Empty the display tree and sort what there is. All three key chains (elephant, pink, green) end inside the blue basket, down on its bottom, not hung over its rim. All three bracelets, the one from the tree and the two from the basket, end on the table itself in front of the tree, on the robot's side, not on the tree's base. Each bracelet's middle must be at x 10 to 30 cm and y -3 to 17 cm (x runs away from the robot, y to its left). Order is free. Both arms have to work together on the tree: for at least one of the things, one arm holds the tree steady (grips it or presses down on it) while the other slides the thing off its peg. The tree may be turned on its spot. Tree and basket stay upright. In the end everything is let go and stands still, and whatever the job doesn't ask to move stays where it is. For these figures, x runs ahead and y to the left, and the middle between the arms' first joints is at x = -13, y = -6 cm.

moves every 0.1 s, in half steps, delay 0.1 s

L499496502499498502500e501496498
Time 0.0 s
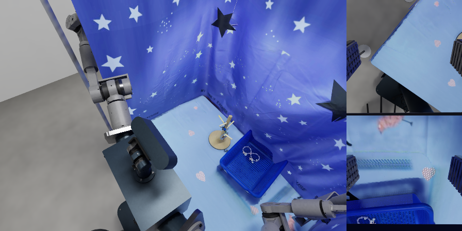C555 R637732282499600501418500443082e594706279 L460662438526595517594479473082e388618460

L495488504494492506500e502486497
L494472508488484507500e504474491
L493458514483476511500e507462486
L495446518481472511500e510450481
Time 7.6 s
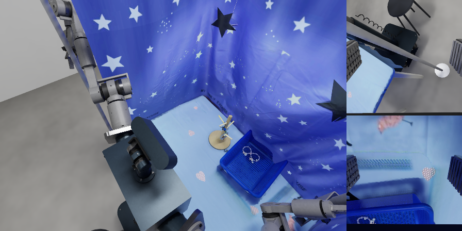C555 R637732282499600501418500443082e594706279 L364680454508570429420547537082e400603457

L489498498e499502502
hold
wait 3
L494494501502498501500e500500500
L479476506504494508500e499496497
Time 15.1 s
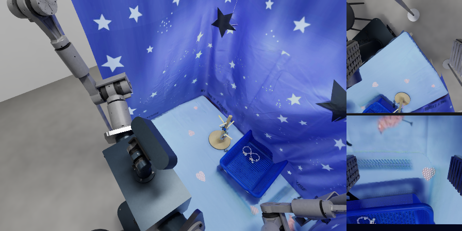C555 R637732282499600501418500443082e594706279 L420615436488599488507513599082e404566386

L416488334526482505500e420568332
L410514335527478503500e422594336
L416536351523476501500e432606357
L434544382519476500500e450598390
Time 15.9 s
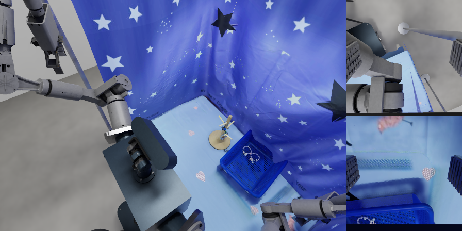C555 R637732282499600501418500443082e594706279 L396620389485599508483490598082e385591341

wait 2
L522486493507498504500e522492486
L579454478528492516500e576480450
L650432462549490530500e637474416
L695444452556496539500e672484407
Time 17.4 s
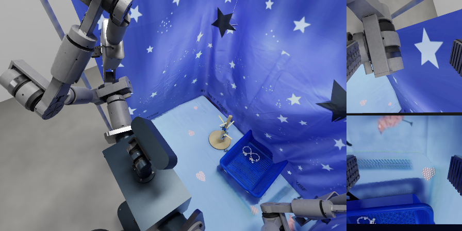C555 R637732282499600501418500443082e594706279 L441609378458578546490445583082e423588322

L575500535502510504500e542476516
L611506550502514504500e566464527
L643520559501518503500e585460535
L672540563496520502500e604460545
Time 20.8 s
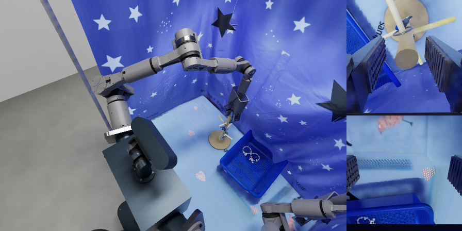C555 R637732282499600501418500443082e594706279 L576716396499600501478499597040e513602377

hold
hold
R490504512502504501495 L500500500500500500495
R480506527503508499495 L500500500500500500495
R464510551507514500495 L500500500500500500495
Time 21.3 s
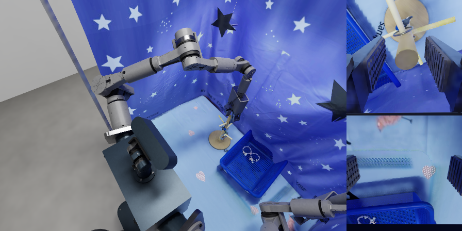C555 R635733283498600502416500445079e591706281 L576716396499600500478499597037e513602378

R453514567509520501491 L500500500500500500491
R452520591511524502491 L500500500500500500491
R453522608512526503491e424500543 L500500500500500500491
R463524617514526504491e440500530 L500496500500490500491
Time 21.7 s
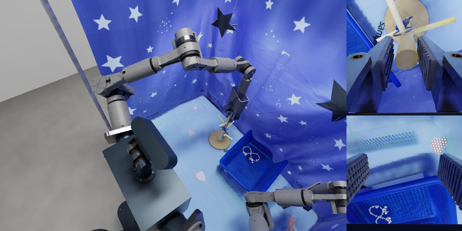C555 R627736299500600509408503461066e579706290 L576716396499600500478499597024e513602377

R480524617514526504492 L500494500500482500495
R485526617513526506493 L500496500501468498491
R490526616511526505500e496514488 L500498500500456500491
R493526613511526505500e501512488 L500496500500452500495e499500502
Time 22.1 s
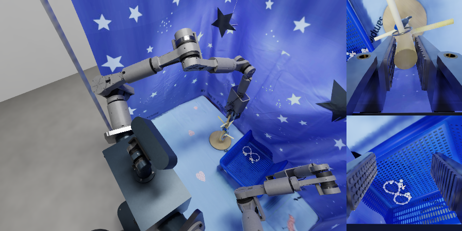C555 R623741325499598520402503483054e571707293 L576716396500600500459500591019e513602377

R495526609511526505500 L500498500502450501495e499500502
R494524597509522504500 L501500498500446500495
R493520584509518504500e502502497 L502500501500444500505
R496512560506512502500e509502494 L499500502500444500500
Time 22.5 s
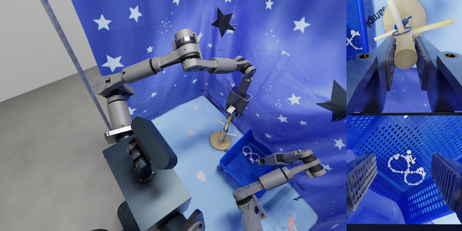C555 R622747347501596528400500502054e570707292 L577715395499600500426499567018e513602376

R499510538503508502500 L500500500500446500500
R500506519 L500500500500448500500
R498502506e521510483 L499500502500448500500
Re532514473 L499500502500450500500
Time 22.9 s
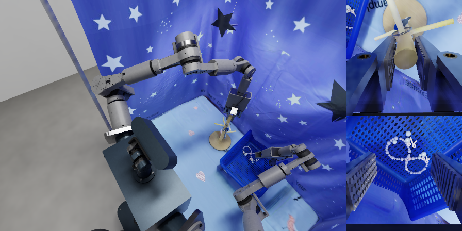C555 R622748355501595531400499507054e571707292 L577716395499600500405499531018e514603374

R505500496 L500502500502454501500
R502500497 L500504500502466501500e500498507
Re523508479 L500504500500478500500e498492513
Re532510473 L501502498498488499500
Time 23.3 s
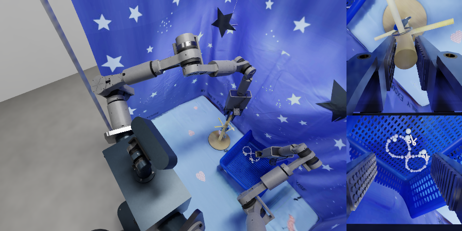C555 R622747355501595531400499507054e575709289 L576716396498600500400498501019e514604373

R506504494 L500502500
hold
Re507502493
Re507502493
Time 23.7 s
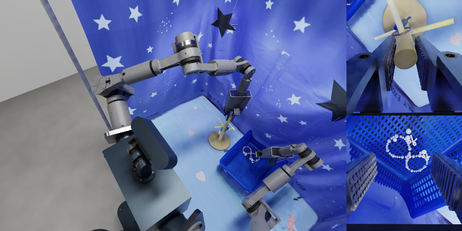C555 R622747355501595531400499507054e579710286 L576716396499600500400499498019e514603373

hold
hold
hold
R504514505498510499478
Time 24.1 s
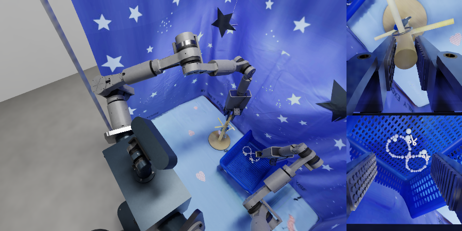C555 R622747355501595531400499507054e580710285 L576716396499600500400499498018e514603373

R511528509498518499478
R515550517499528502484e499510490
R523568523498540503500e498508492
R527582520495542504505
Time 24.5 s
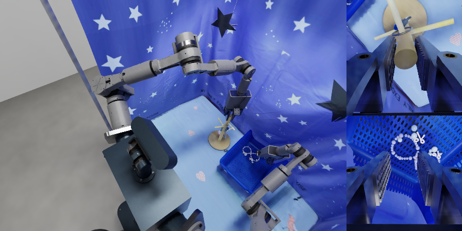C555 R625755358507595530403499525028e578711285 L576716396499600500400499498018e514603373

R526584527496540502500
R514572522499524502500
R506556516499510502500
R505540511
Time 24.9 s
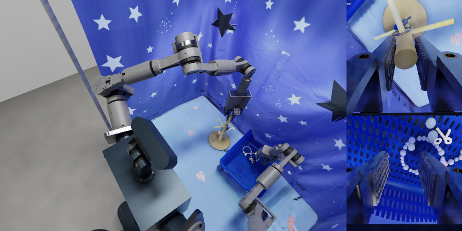C555 R630772362512596525412498547030e576711286 L576716396499600500400499498018e514603373

R500530507
R501514503
Re493498507
Re493498507
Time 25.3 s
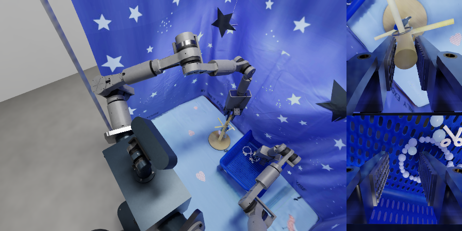C555 R631777363512596525412498548030e576711286 L576716396499600500400499498018e514603373

hold
hold
hold
R500500500500500500495
R500502500500500500495
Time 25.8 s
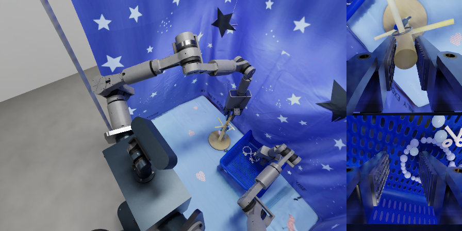C555 R631777363512596525413498548030e575711287 L576716396499600500400499498018e514603373

R502500501500500500495
R500500500500500500490
R500500500500500500490
R500500500500500500490
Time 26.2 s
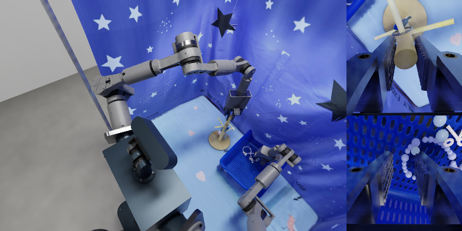C555 R631777363512596525412499548017e575710287 L576716396499600500400499498018e514603373

R500498500500500500493
R500500500500500500494
R500500500500500500495
R500500500500500500495
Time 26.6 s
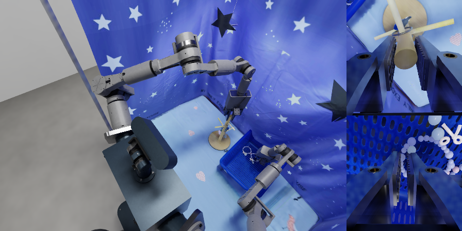C555 R631777363512596525412499548006e575710287 L576716396499600500400499498018e514603373

R500500500500500500495
R498484496500500500495
R496468492500500500505
R494444487
R493426481
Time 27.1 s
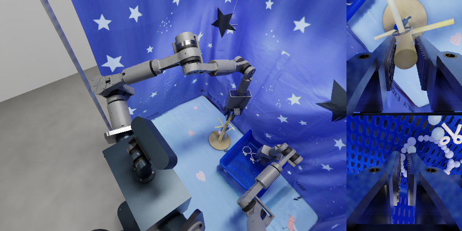C555 R630772362511596524413498548006e575710287 L576716396499600500400499498018e514603373

R492414480
R490410479
R494424484
R498442489
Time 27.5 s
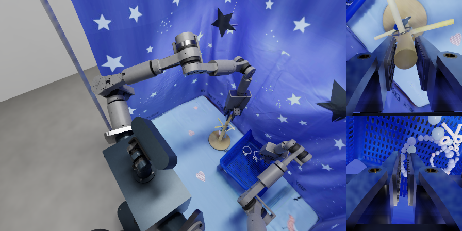C555 R627755357511596525412498548006e575709289 L576716396499600500400499498018e514603373

R500470493
R501492498
Re491498506
Re491498506
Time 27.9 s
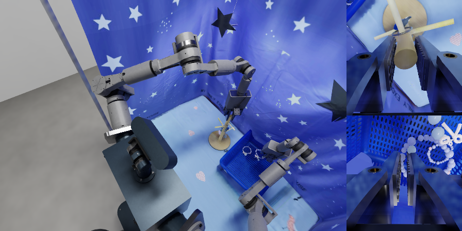C555 R627749356512596525412498548006e576708290 L576716396499600500400499498018e514603373

hold
hold
hold
R480496501500492500500
R460492502498484499500
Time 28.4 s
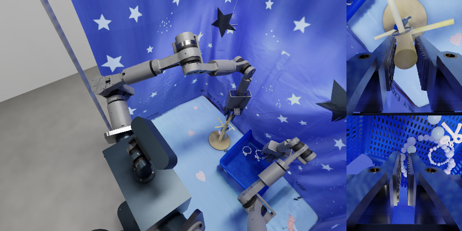C555 R627749356511596525412498547006e574708290 L576716396499600500400499498018e514603373

R432486505498472499500
R407482506497462501500
R386478509496454499500
R376476509497448498500e496508492
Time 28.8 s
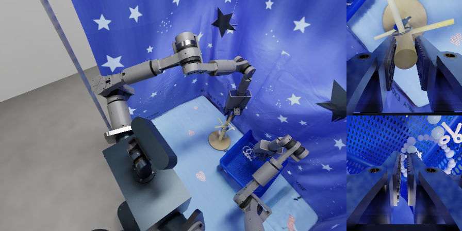C555 R611745357506597525403499525006e571709290 L576716396499600500400499498018e514603373

R371478510497446498500e501508491
R377484505495446497500
R372494509498446499500
R369502509500446500500
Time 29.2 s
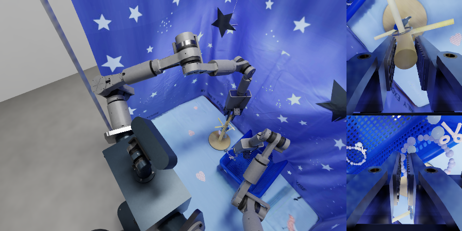C555 R583742359497597523401500485005e568710290 L576716396499600500400499498018e514603373

R371514506501446498500e505508489
R373522507503446499500e508506488
R377530505503448499500
R376532507503450499500
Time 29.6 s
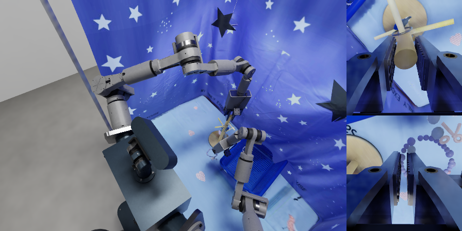C555 R555744361488597522415502447005e568712288 L576716396499600500400499498018e514603373

R398550509502460501500e507500497
R425568508500470500500e508504491
R458588508499484497500
R478602512500494500500
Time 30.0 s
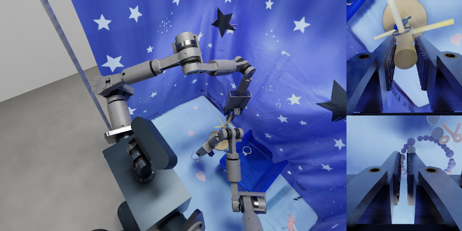C555 R535756364483596520432503426005e567713287 L576716396499600500400499498018e514603373

R488594504
R494576501e517506485
R497554501e529494493
R507538497
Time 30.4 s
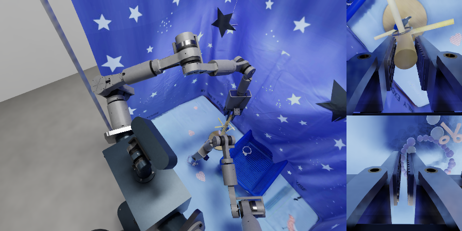C555 R532774365481596519434502425006e567716283 L576716396499600500400499498018e514603373

R501518498
R500504500e509496501
Re508494503
hold
